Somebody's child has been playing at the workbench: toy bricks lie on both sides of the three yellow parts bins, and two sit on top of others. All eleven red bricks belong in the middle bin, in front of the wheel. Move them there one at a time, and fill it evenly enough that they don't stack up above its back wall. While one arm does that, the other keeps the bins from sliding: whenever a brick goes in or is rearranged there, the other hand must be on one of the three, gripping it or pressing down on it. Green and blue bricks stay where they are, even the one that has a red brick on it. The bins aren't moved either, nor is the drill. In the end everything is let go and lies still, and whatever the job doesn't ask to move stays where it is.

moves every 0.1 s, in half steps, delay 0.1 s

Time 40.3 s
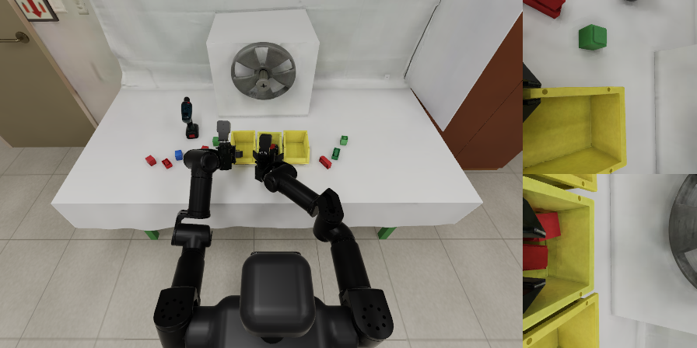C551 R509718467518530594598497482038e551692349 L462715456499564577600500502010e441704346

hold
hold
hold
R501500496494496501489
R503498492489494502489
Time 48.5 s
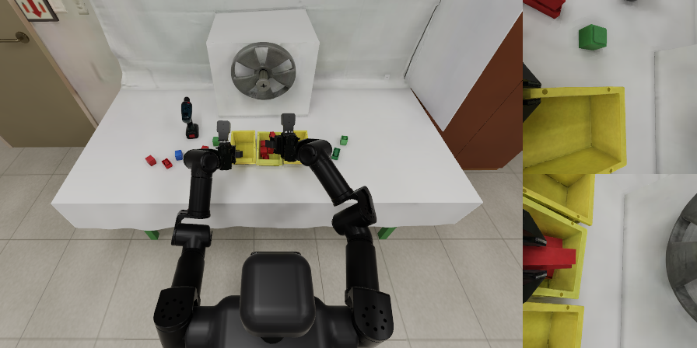C551 R511701461475552582597516519023e568685349 L462715456499564577600500502010e441704346

R460504509
R485500507
R494498501
hold
hold
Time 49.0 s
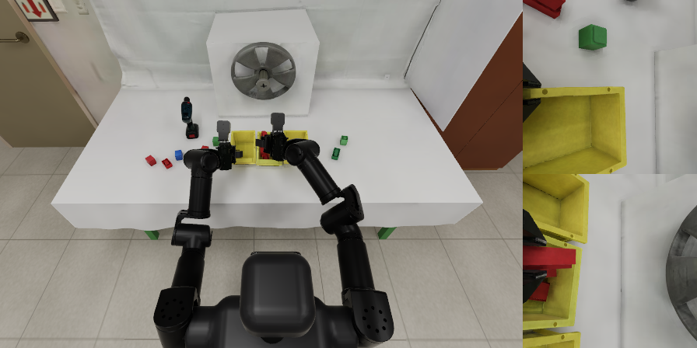C551 R503702463476552582597517518023e559683350 L462715456499564577600500502010e441704346

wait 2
R501506506
R500516510
R501534516
R498548521
R501554520
R500550517
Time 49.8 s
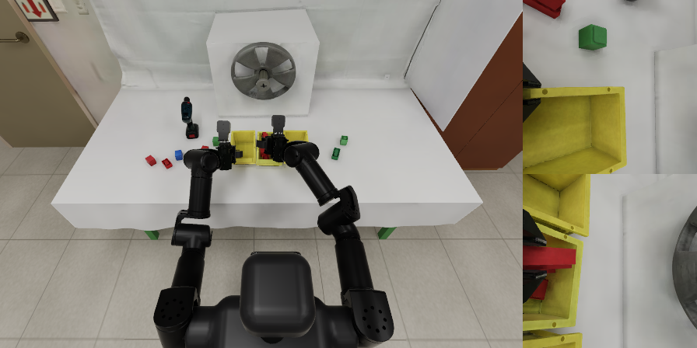C551 R504708467476551582597517518023e557683350 L462715456499564577600500502010e441704346

R501536513
R499526509
R498512503499502502514
R500504500498502499505
hold
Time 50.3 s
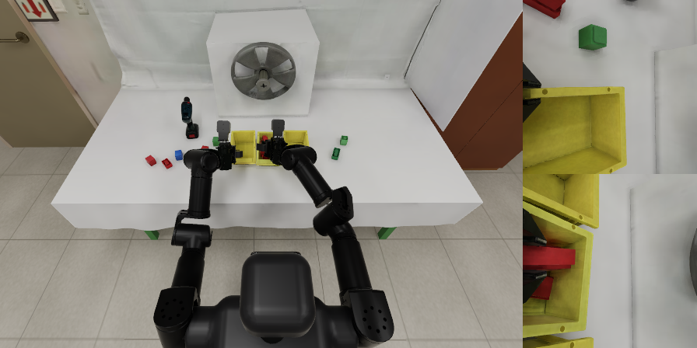C551 R504715469476552582597518517026e553684349 L462715456499564577600500502010e441704346

hold
hold
hold
hold
R499484497
R498470492
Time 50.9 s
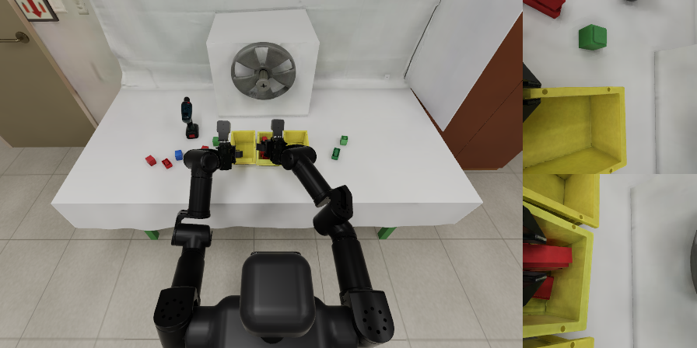C551 R504715469477553582597517516028e554683349 L462715456499564577600500502010e440704346

R515458481503502499500
R533454474504504498500 Le478492500
R567468466507510493500 L500498500500500500521e473490501
R587480458511512491500 L493500503501500503521
R604498455511512491506 L495476497513498502517
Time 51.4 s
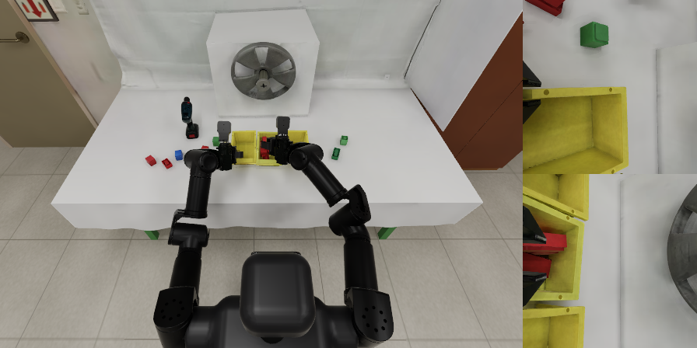C551 R513705463484549585599512511028e569686349 L463716455499565576600500501019e437705345

R609500454511514491506 L499452487526498498505
R608502453510514490507 L488440475531496497500e448550474
R608502453507512490500 L476432464533494501500e437544471
R595500456506508492500 L438464460524480504510
R585502461505506493500 L413498457512470501510
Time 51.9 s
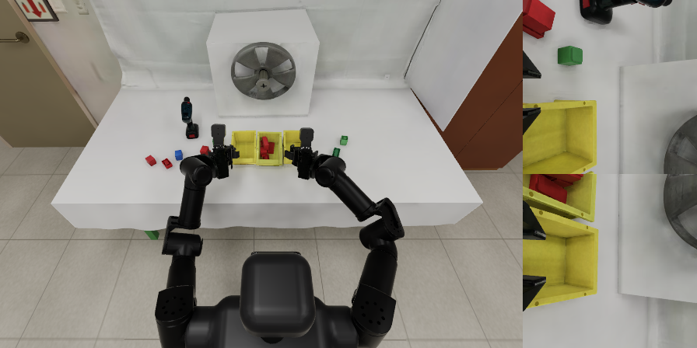C551 R541705451499542591600503500035e594696341 L457703450493546589600501508031e430714340

R557504474e539520471 L392534460499466497513
R537504484501504498500e522518481 L387546464493466495508e458532466
R513502492 L396554468493472495507e453530463
R505502496 L404552470497478498500
L435542478497488498500
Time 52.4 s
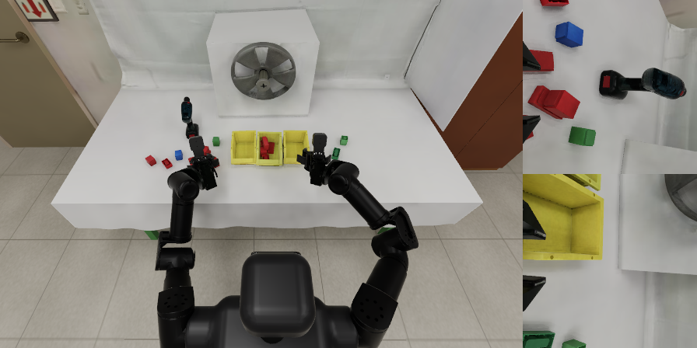C551 R552705447503540591600500497036e603699335 L428711442468545583593500536045e423724332

L464528485495494497500
L490512493
L504504498
L508502498
L510502500
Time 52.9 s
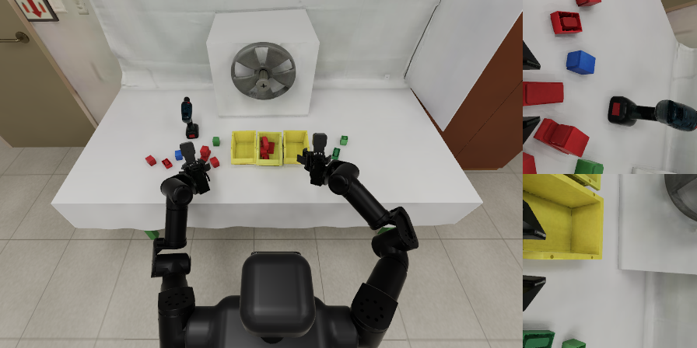C551 R553705447503540592600500497036e603699335 L420716439464547580591500541046e419727329

L510502500
L508500498
L506500499
L504498501
L503498499
hold
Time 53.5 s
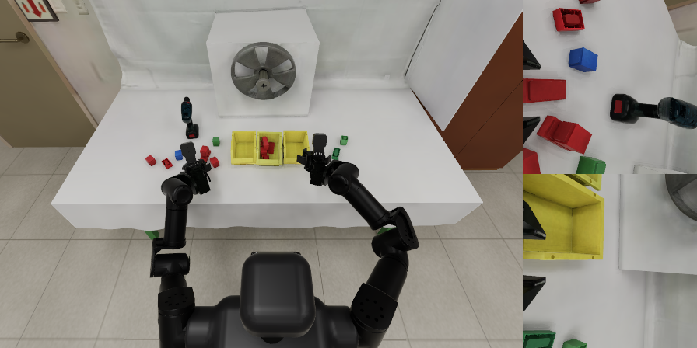C551 R553705447503540591600500497036e603699335 L421716439465548580591500540046e418727329

hold
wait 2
R499504504497500501500 L498504506498500499500
R500508507 L496508509494500498500
R498522518488500499500 L489522524486500495500
R499534526480500501500 L482532536480500491500
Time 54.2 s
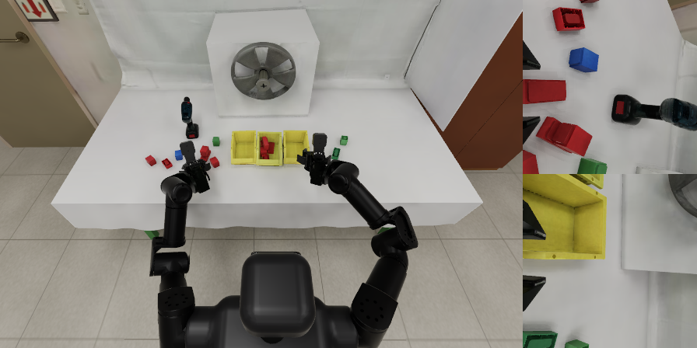C551 R553707448503543590600500496036e601698336 L420718441465551579591500541046e419725330

R498536530474500502500 L482536541475500487500
R500538532473500501500 L484534540471500485500
R497526525477500501500 L491524530476500489500
R499518516480500501500 L495514521483500493500
R499506509487500501465 L499508512491502496460
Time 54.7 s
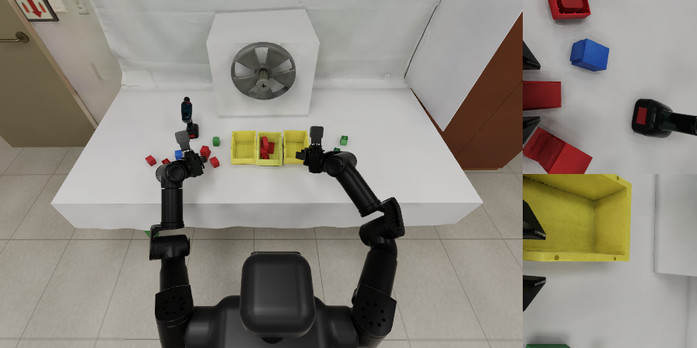C551 R553716454503562579600500497036e592692343 L415726449470569566591500541046e420711339

R498498503497500501465 L502502504498502499460
R500498500500500500476 L503502499500500500466
R500500500500500500491 L501504498500500500471
R500500500500500500491 L500504500498500499471e492498497
R500500500500500500491 L502504501498500499471
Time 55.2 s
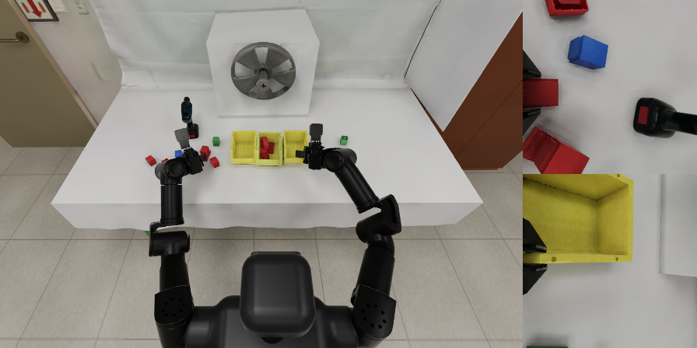C551 R553716455502564577600500497010e589689344 L416726450472571565591500540030e421708341

hold
hold
hold
hold
L501484498508500503490
L500468500513500506490
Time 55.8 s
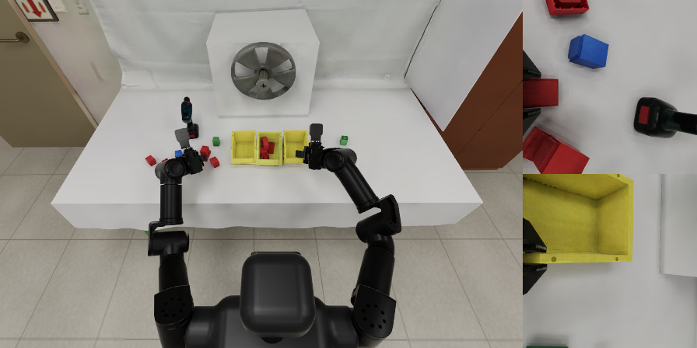C551 R553716455502564577600500497010e589689344 L415725450471570565591500541030e420707340

L515436503520504506490
L529410503524504507490
L567414505523510499490
L604432508521516490490
L622454509513520485490
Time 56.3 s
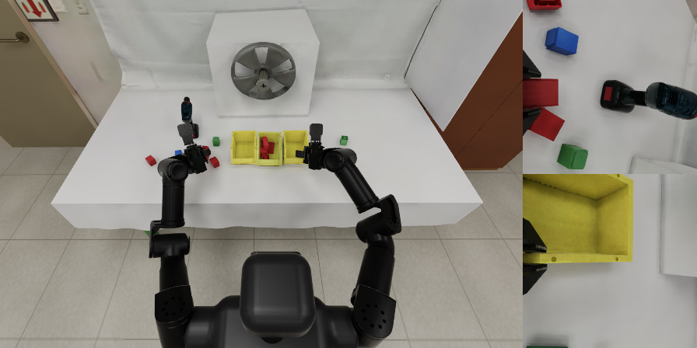C551 R553716455502564577600500497010e589689344 L425709451473557578593495536030e422710340

L628472508507520483490
L629478511502520482490
L631484510500520483490
L634488510494522481490
L635490508486524481490e539446524
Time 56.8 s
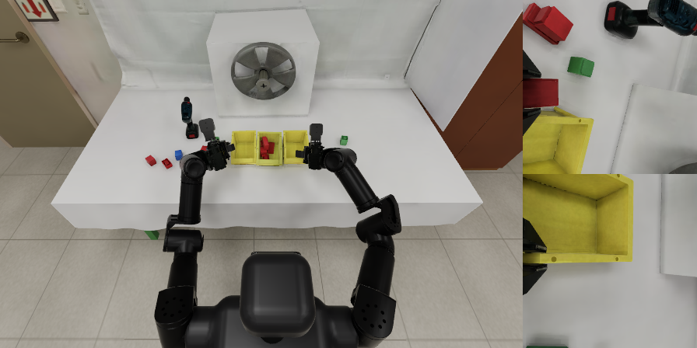C551 R553716455502564577600500497010e589689344 L457703453496557582596480519030e434708344

L630488509482522483490e539428524
L624488510482520488490
L631490507485518487490
L631490507486516488490
L615492506492514490490
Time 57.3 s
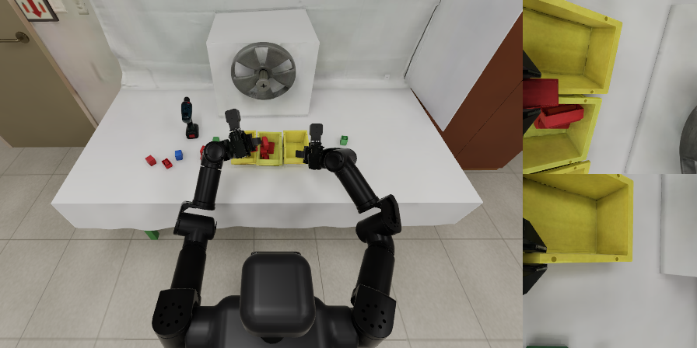C551 R553716455502564577600500497010e589689344 L492703455521568571594466504030e446692348

L589494508499508497490
L558500508
L526502508503500507490
L507500507
L497500505
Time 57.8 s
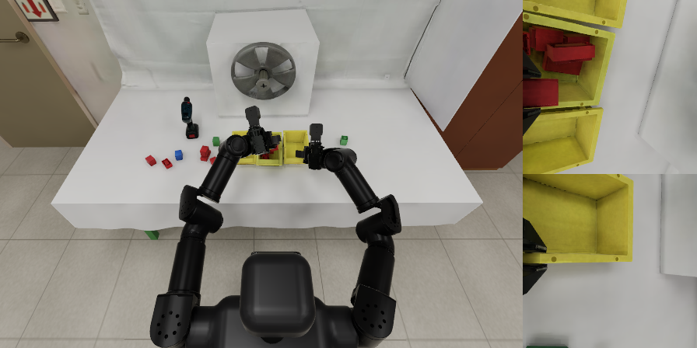C551 R553716455502564577600500497010e589689344 L511702456529568567592462499030e453677348

L496498502
L497496501
L499496502
hold
hold
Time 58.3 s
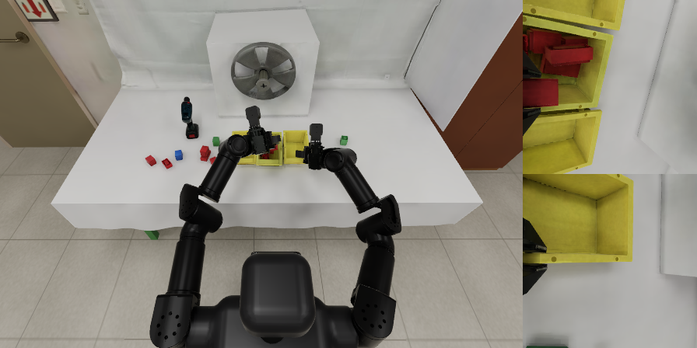C551 R553716455502564577600500497010e589689344 L510702457528568568593463499030e453676348

L503496499
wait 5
L498510499497502501490
L497518498
L491538499497500501490
L491558499
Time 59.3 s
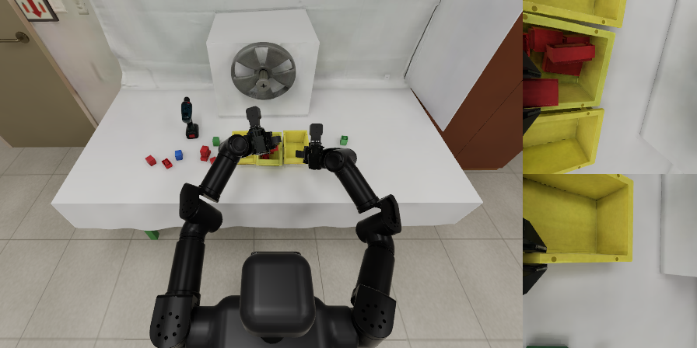C551 R553716455502564577600500497010e589689344 L511703456529568567593463498030e453675348

L491568499
L496562499
L496544499
L496532499
L494518501e494498501
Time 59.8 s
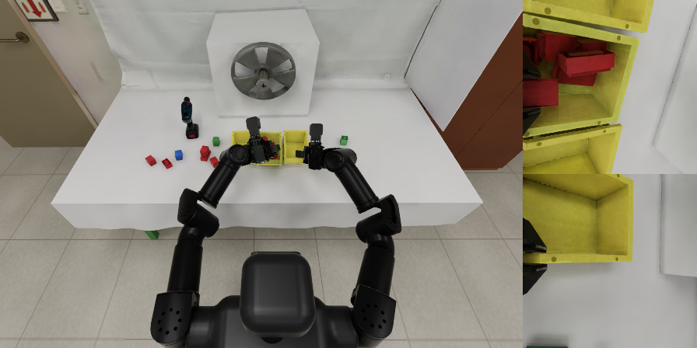C551 R553716455502564577600500497010e589689344 L511715456529569566592462498030e449684349

L494510501e497494501
L489502505501500506514
L493500503499500502505
hold
hold
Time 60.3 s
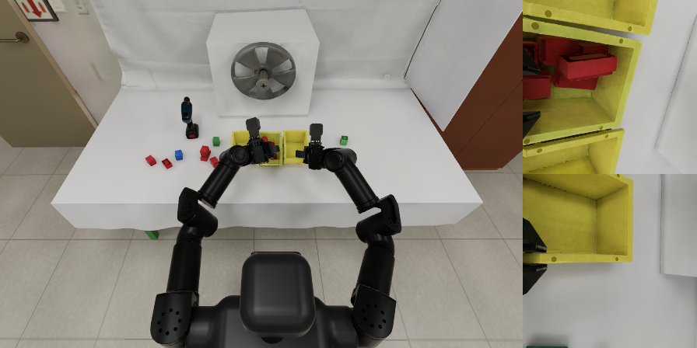C551 R553716455502564577600500497010e589689344 L510717456529569566593462499036e449684349

hold
hold
L498484499
L499464497
L485438494506500502500
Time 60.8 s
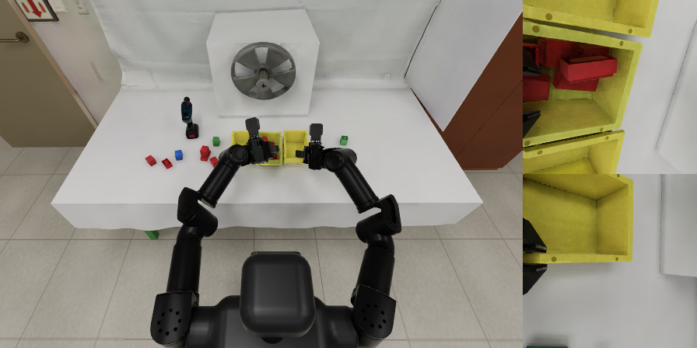C551 R553716455502564577600500497010e589689344 L509715456529570566593463499035e447683349

L468426493508502506500
L426444495516502511500
L399460496524500514500
L379490497529500515506
L381504493530504516506
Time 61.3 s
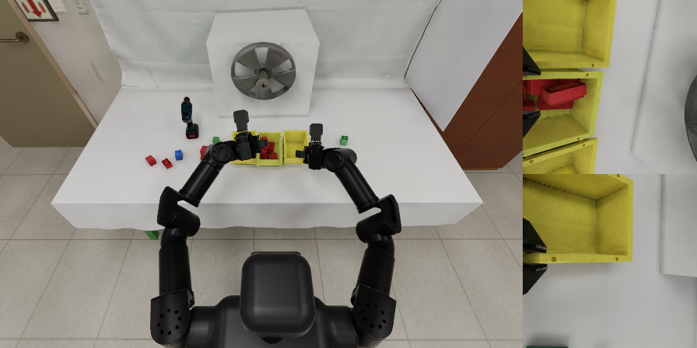C551 R553716455502564577600500497010e589689344 L493702455523562575596472494036e431684347

L376512493525506517508
L374514493522506517505
L371516494520504516505
L371518494517504514500
L369520493515506513500
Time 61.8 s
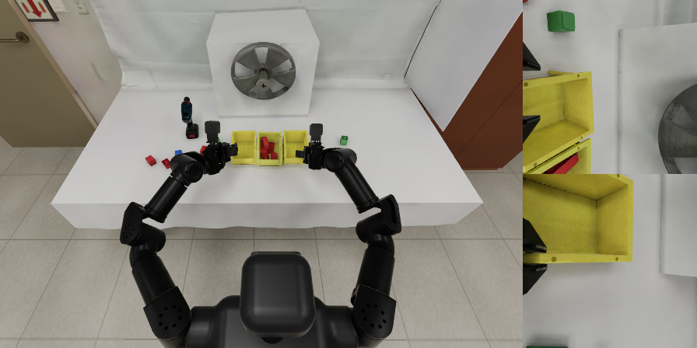C551 R553716455502564577600500497010e589689344 L460703454520546587598488484045e404691336

L366520493516506511500e433526439
L378522494515502510500e446526444
L392520494513502506500
L427512496508502503500
L449512497503500502500
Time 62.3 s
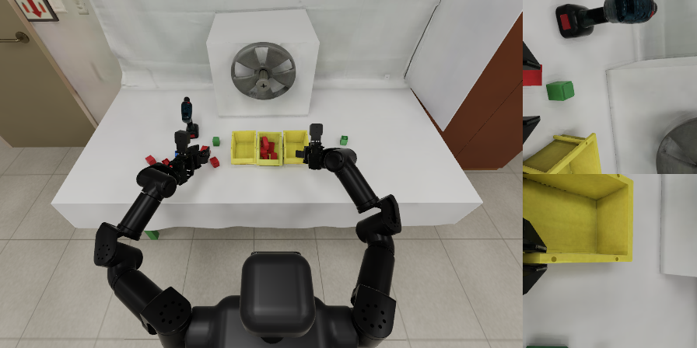C551 R553716455502564577600500497010e589689344 L431706453520535591598499479046e389694323

L479508498
L488508499
L497504501
L497504501
hold
hold
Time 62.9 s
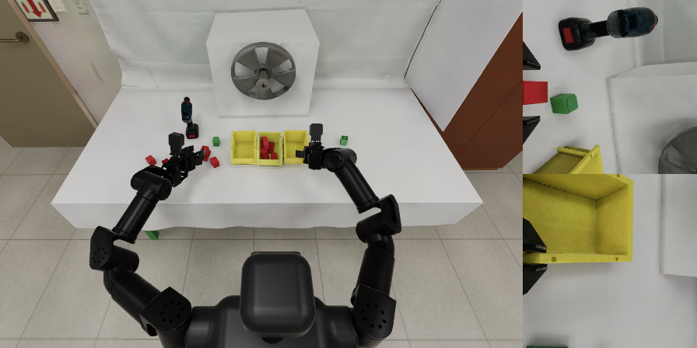C551 R553716455502564577600500497010e589689344 L426707453520534592598500478046e388695321

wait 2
L502512511
L506522523499502502500
L516540537
L515544549500502500500
L512536540
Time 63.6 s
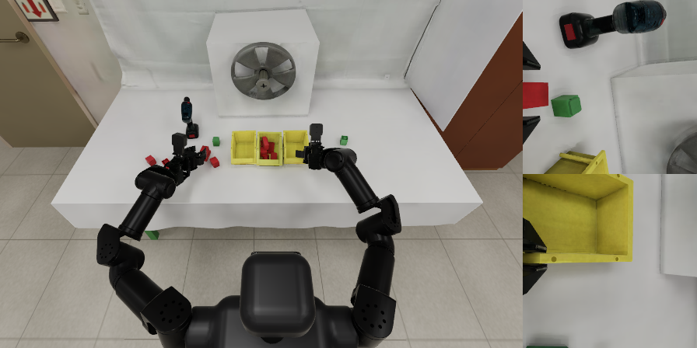C551 R553716455502564577600500497010e589689344 L427714459521535591597500477046e391696324

L508526527
L504508515500500500460
L504500505500502500460
L502492501501500498466
L502494501501500498470
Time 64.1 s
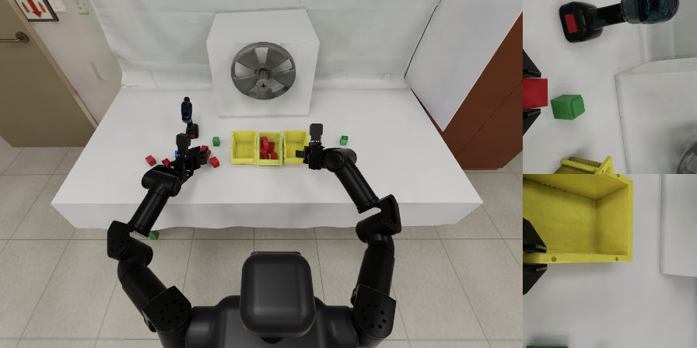C551 R553716455502564577600500497010e589689344 L428719463522535591597500477031e395698328

L503494502500500500470
L504496501500500500470
L502494501
L502496501
hold
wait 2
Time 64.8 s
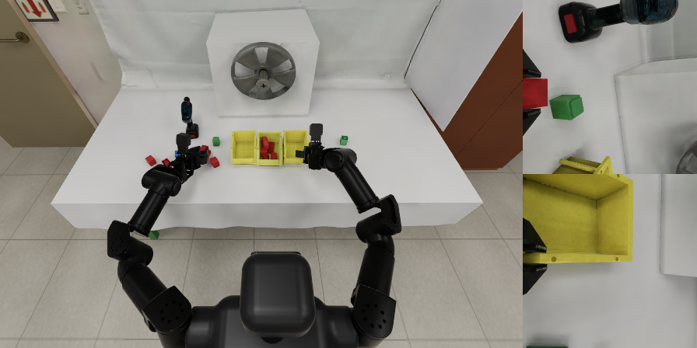C551 R553716455502564577600500497010e589689344 L428718464522535591597500477031e396697328

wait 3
L501480498
L503460499
L530426499502498497490
L558408496502496494490
L607424493501496491490
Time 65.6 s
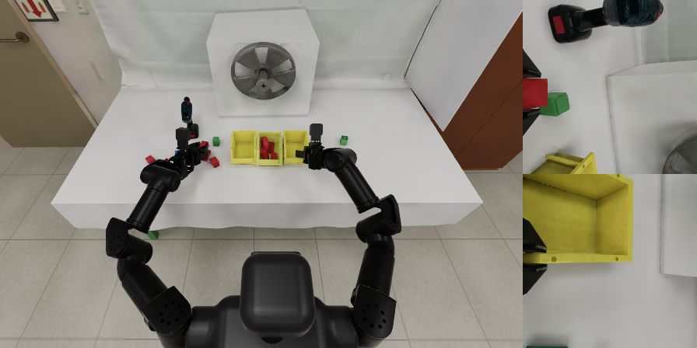C551 R553716455502564577600500497010e589689344 L432709463520535591598498479031e397695330

L630450490501492488490
L647484487501492488490e560536536
L646500486501492488490e571546534
L647510484499494487490
L646506486499494487490
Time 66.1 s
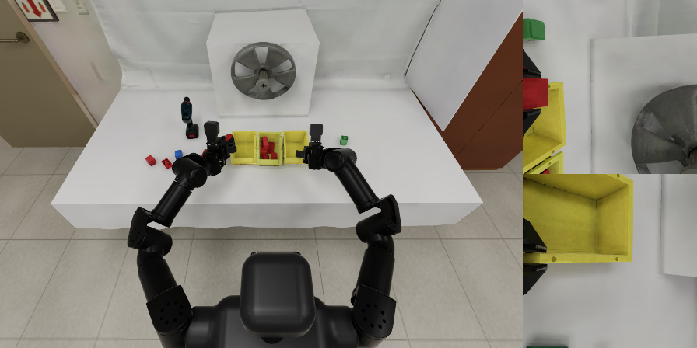C551 R553716455502564577600500497010e589689344 L465699461515532594599489488031e411699338

L646508486501494488490
L644510487500496490490
L630514487497496493490
L617510488499496494490e595512514
L582506493e568506508
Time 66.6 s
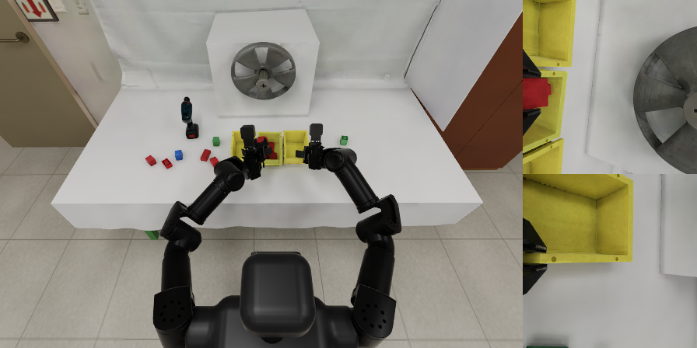C551 R553716455502564577600500497010e589689344 L500699458512530594598481494031e432703345

L552510495499498497490
L515508503
L507506500
L497504501
hold
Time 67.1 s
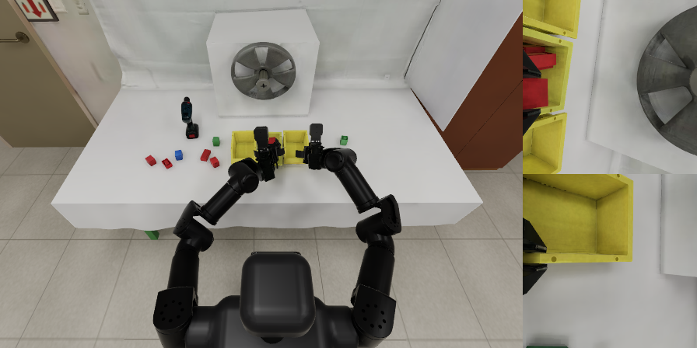C551 R553716455502564577600500497010e589689344 L509700457512530595598479495031e442704346

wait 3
L498504511
L498506521
L503508538
L505508552
L502514557e538458509
L499518555e542456507
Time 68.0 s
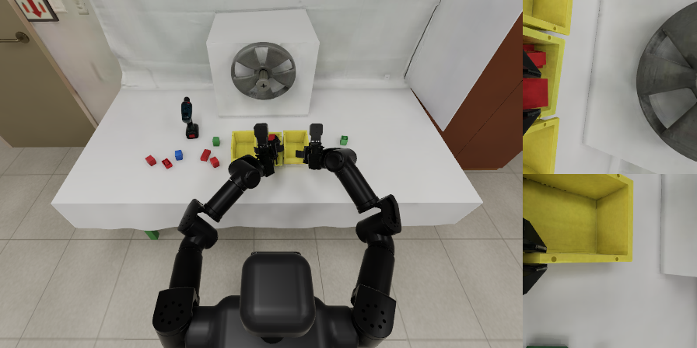C551 R553716455502564577600500497010e589689344 L510703466512530595598479494031e447700347

L497522539
L499528526
L500526517
L500520510
L502508504
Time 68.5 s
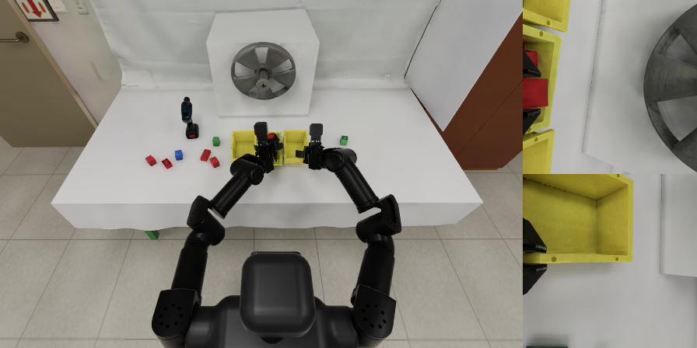C551 R553716455502564577600500497010e589689344 L509709474511530595598479495031e454695348

hold
L504496501500502500514
L504496501
L503496499
L503500499498500499495
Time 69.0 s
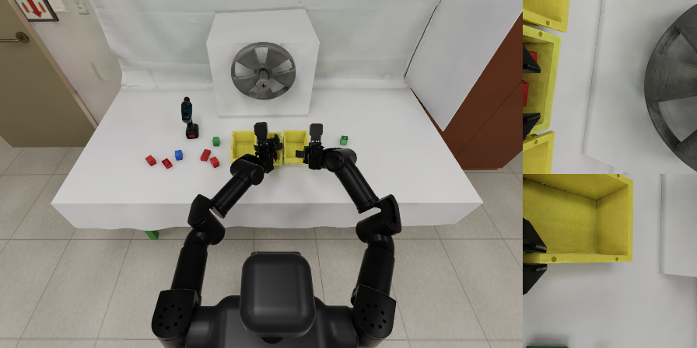C551 R553716455502564577600500497010e589689344 L509709474511530595598479495041e454694348

L503500499498500499492
L500498500500500500494
hold
hold
hold
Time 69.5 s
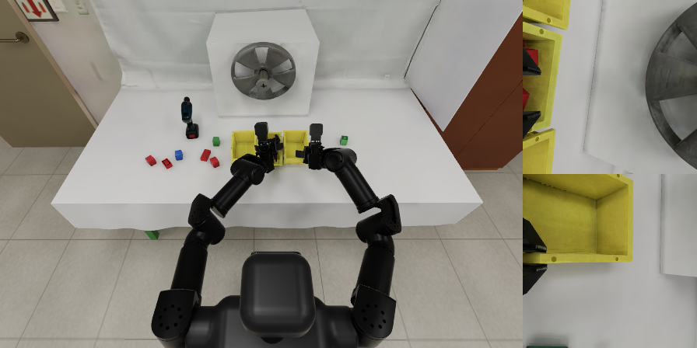C551 R553716455502564577600500497010e589689344 L510709474512531594598479495036e454694348

hold
hold
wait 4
L501484496
L498470492
L480462479498494503500
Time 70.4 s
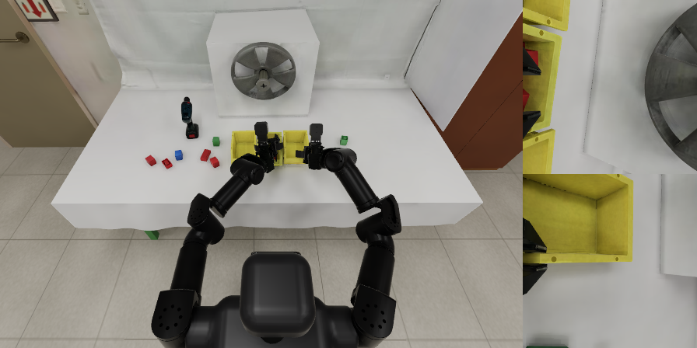C551 R553716455502564577600500497010e589689344 L509708473511531594598479495036e452693348

L458464469493488507500
L431476455485480507504
L411486446483472508500
L402500445480468508507
L402514445478468507505
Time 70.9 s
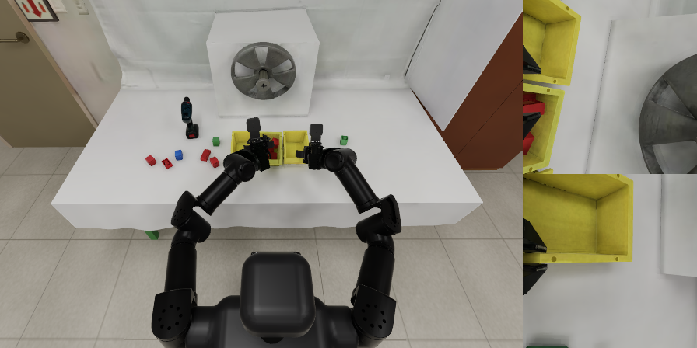C551 R553716455502564577600500497010e589689344 L492702463490542590598487517039e440693348

L399520445481470504506
L395526445479472502500
L394534446480474501500e438516484
L394534446483476500500
L405538452486480503500
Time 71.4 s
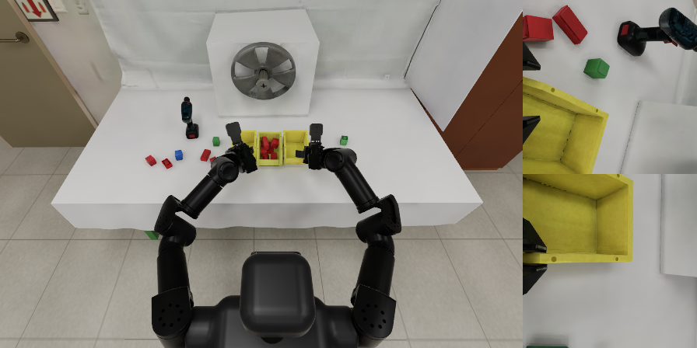C551 R553716455502564577600500497010e589689344 L465708448467558574589495544045e427695346

L412528459492484509500
L443520470495490507500
L462512484498494503500
L486506493
L495502497
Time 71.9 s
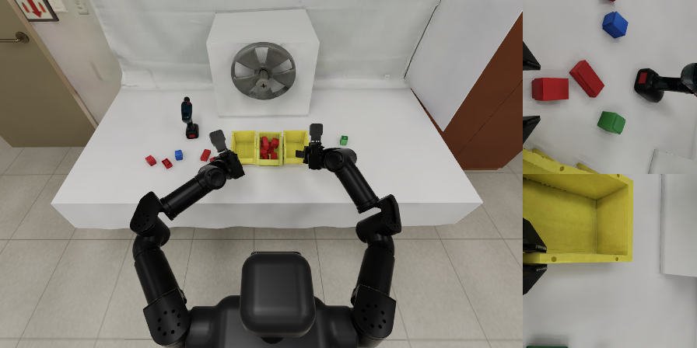C551 R553716455502564577600500497010e589689344 L449714440457562566584500554045e412685341

hold
hold
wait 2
L492512512
L485522521
L476540535
